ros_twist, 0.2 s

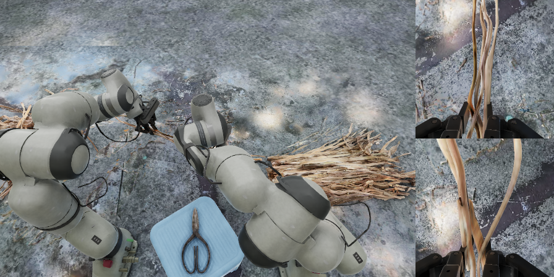R 375 -6 184, -2 -4 -100, -93 38 0, 24. L 484 259 182, -12 -31 -94, -93 37 0, 27. Camera -178 -39 1161, 54 3 -84, 3 -100 -2

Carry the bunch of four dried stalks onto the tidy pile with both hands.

right_twist: {linear: {x: 0.030, y: -0.145, z: 0.200}, angular: {x: -0.03, y: 0.00, z: 0.29}}
right_gripper: {position: 0.000}
left_twist: {linear: {x: -0.050, y: -0.116, z: 0.201}, angular: {x: -0.02, y: 0.01, z: 0.29}}
left_gripper: {position: 0.000}
